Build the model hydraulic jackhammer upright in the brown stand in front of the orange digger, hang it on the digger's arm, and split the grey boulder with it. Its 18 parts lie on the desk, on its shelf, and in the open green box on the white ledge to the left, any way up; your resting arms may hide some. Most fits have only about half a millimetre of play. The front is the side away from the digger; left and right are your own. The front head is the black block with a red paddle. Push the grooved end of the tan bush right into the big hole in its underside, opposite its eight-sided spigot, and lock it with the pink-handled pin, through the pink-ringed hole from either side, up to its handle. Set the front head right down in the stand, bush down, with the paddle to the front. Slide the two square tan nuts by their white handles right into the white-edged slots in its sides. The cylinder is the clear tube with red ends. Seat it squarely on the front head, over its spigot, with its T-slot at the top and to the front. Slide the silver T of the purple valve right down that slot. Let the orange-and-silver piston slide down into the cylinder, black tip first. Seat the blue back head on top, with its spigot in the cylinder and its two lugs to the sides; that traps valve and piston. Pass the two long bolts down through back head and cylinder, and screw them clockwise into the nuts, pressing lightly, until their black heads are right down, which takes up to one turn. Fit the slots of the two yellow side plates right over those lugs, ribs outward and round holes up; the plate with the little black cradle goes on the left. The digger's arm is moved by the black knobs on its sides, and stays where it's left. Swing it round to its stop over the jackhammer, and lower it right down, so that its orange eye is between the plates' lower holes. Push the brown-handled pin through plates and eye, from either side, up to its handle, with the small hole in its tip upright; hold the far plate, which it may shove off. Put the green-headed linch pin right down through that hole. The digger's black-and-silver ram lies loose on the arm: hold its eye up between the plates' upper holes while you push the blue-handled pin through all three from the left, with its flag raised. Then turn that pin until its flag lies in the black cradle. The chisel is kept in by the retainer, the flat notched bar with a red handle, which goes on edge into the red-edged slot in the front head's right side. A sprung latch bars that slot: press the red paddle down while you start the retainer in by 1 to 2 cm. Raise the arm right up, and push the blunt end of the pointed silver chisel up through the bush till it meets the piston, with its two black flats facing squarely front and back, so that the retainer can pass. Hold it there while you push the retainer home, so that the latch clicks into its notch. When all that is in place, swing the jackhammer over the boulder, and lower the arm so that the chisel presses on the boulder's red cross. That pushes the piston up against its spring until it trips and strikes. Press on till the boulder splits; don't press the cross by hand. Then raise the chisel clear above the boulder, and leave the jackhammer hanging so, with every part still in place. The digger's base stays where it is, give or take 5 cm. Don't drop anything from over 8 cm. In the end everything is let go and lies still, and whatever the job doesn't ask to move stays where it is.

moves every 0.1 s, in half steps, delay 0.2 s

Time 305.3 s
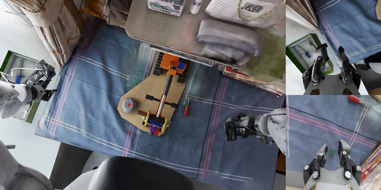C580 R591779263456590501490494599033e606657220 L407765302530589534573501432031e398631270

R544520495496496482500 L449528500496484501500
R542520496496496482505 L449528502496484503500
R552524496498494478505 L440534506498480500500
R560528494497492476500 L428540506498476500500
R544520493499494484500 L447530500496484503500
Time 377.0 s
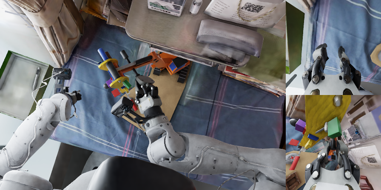C580 R496713300466521592557427538018e595693228 L425782300501591540600500499033e380714210

R509476514507502503490
R509478514506504501490
R509478514506504501490
R506482511506502501490
R504488509504502501490
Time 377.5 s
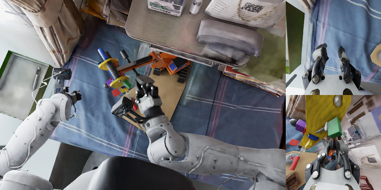C580 R496713300466521592557427538018e595693228 L425782300501591540600500499033e380714210

R503492505502502500490
R501496504
R500496502500500500490
R500496502500500500514
R501496504502500500505
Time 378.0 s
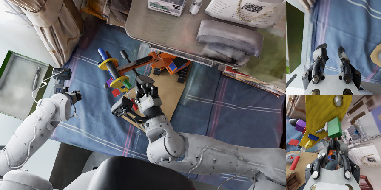C580 R496713300466521592557427538018e594693228 L425782300501591540600500499033e380714210

R501496504
hold
hold
hold
hold
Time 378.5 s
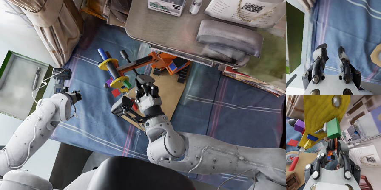C580 R496712301466521592557427537023e594693228 L425782300501591540600500499033e380714210

R500498500500500502518
R500498500500500502518
R502500500500500500512
hold
hold
hold
